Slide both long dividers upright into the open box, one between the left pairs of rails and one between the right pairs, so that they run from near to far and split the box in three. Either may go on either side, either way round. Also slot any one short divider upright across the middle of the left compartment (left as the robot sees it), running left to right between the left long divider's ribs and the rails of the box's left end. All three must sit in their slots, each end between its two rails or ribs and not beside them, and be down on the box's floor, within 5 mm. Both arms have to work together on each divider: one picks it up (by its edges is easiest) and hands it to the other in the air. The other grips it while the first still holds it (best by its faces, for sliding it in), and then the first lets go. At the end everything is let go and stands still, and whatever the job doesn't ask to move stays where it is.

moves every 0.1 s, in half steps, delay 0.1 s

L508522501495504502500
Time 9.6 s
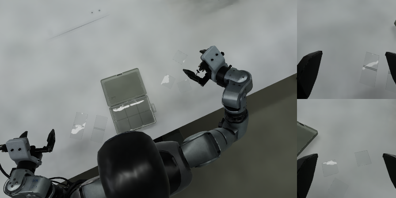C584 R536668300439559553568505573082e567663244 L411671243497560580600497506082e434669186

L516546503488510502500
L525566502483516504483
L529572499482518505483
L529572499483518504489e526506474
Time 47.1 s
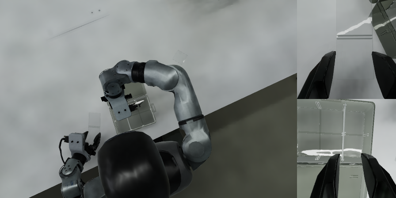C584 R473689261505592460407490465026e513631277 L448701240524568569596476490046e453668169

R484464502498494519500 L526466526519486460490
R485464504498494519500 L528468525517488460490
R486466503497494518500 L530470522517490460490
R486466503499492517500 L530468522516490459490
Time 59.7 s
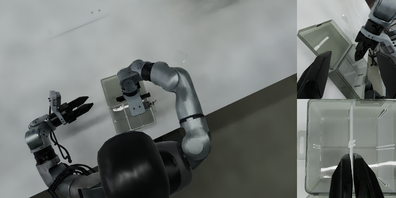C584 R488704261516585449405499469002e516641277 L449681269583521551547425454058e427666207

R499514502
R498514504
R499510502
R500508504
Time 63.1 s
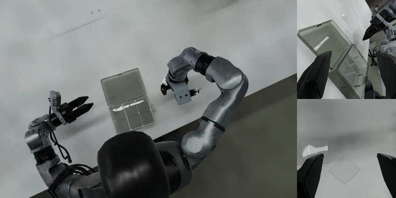C584 R525700279503597474404495471067e552629274 L449681269583521551547425454058e427666207

R540520517517496501500
R537518516514496502500
R538518514513498499500
R530514511511496500500
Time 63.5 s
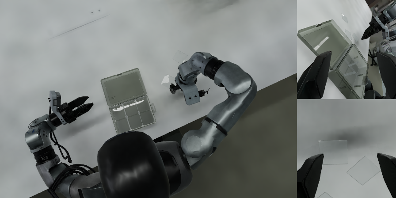C584 R533703281503598483405498470067e557629271 L449681269583521551547425454058e427666207

R525512508509498499500
R523510508507498499500
R517508507506498501500
R517506507506498501500
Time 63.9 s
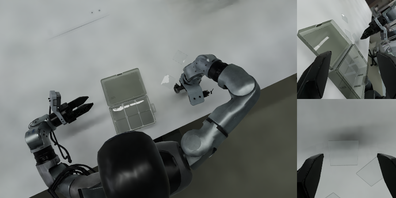C584 R536705282503599487405499470067e559629269 L449681269583521551547425454058e427666207

R515508505
R515508505505498498500
R514506504
R512504503
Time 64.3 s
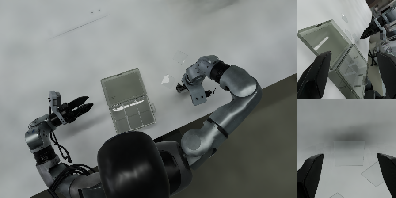C584 R538706283503599489405499469067e560629268 L449681269583521551547425454058e427666207

R506504501
R504502500
R504502500
R504502500
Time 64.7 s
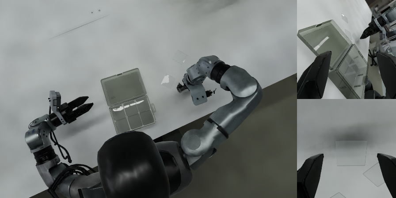C584 R539706283503599490405500469067e560629268 L449681269583521551547425454058e427666207

R504502500
hold
hold
hold
hold
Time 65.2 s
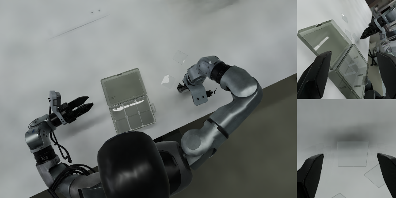C584 R540707283503599490405500469067e560629268 L449681269583521551547425454058e427666207

R498510499
R496522498499498502500
R494528498
R496526500
R497520501502498501500
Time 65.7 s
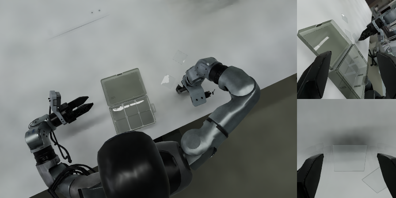C584 R538710283502599490405499468067e560631269 L449681269583521551547425454058e427666207

R500518500
R503518499
R503516499
R504514500
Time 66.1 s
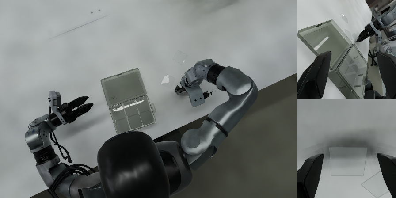C584 R538713283501600491406498467067e559632269 L449681269583521551547425454058e427666207

R504512500
R503510499
R503508499
R503506499499500497468
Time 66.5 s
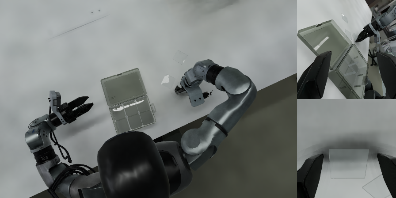C584 R538714283501600491406498467067e559633270 L449681269583521551547425454058e427666207

R503506497499500497468
R500506496498500499479
R496504494497500501489
R498504495497500501489
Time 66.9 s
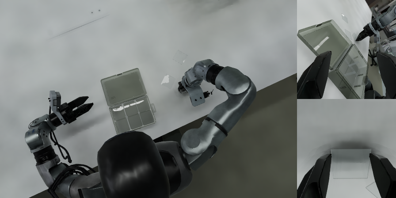C584 R539714284503600492406500466047e559633270 L449681269583521551547425454058e427666207

R496504494497500501489
R496504494
R496504494
R496504494
R497504492
R496504494
R498504495
R498504495
R498504495
R498488495
R498472495
R471462503507490503490 L511502509499502502500
R447462512518478503490 L523502517499506502500
R444472515517478505490 L526502516497506501500
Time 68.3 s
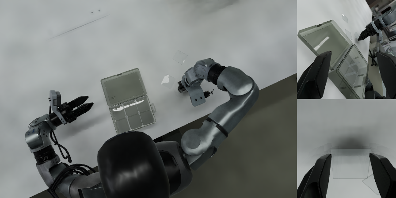C584 R537710284503600494407500464047e559631269 L449681270583521551547425454058e427666208

R440472518522478505490 L529504515497506503469
R433468519526474505490 L531504518497508503469
R444474515522478505490 L528502516497508501480
R442472514524478504490 L529504515497506503500
